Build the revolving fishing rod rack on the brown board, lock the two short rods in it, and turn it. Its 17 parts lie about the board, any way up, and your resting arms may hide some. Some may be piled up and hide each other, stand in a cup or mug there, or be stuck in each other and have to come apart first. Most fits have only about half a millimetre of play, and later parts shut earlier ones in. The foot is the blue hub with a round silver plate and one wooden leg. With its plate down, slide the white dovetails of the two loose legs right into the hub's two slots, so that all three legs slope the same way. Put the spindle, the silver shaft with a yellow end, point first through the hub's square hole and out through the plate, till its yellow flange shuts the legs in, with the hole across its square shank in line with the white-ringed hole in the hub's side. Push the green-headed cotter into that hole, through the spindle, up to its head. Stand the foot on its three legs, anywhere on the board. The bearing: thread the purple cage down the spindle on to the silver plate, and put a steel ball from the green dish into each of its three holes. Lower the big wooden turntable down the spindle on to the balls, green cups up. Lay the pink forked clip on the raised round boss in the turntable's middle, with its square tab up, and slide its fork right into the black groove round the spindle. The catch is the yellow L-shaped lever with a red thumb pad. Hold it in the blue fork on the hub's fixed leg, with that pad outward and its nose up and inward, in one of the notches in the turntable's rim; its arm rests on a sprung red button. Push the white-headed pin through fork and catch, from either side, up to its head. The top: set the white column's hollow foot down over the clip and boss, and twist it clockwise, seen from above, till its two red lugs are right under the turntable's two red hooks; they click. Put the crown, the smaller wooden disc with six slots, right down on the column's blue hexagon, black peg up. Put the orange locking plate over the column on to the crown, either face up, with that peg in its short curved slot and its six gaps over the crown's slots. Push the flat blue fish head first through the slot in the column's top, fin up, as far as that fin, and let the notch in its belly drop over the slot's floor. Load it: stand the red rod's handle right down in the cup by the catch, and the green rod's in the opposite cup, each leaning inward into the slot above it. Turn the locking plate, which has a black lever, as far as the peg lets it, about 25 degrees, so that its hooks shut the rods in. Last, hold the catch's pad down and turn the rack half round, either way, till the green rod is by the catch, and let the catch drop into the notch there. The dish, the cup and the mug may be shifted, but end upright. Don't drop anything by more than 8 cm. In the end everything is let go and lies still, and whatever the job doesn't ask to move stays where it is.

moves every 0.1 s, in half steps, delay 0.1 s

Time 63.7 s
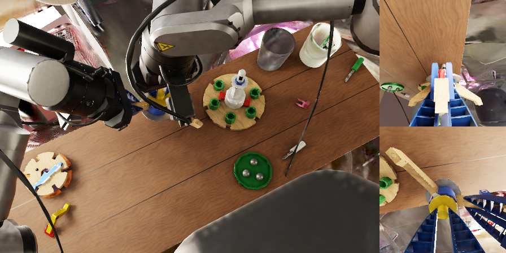C569 R486657329484599505408487463018e561570312 L475661324544587524459495591010e431618246

R497510501
R497508501
R497504501
hold
hold
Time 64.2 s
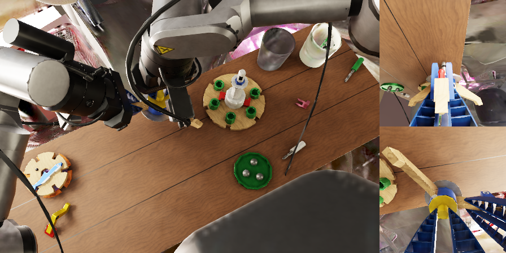C569 R486659329484599505408487463018e560571313 L475661324544587524459495591010e431618246

hold
R499502502502502501514
R500502500502502501514
R500500500500498500512
hold
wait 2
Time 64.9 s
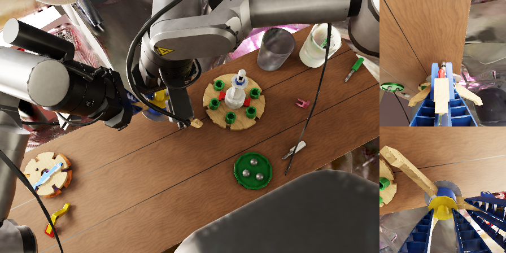C569 R486659329484599505408487463030e560571312 L475661324544587524459495591010e431618246

hold
R504480500
R507460499
R531434489500506500500
R556420480500510500500
R592428475498516499500
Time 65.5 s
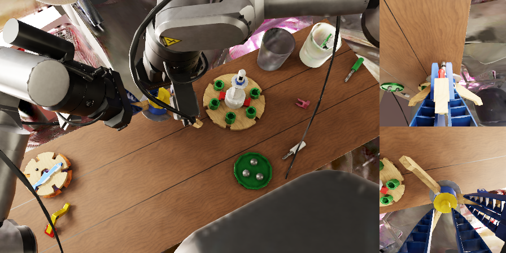C569 R491650327485599505407487466030e566567311 L475661324544587524459495591010e431618246

R615444471496522498500
R632462478497524497500e625494480
R636470484497524497500e626506471
R639482494496526498500
R639488498496528498500
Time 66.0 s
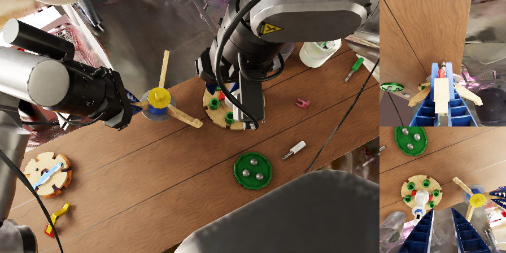C569 R521639322488599505402489486030e593562305 L475661324544587524459495591010e431618246

R641498508494530498500
R641504514495530496500
R640514522495532496500
R637520530495532496500
R636528538495532496500
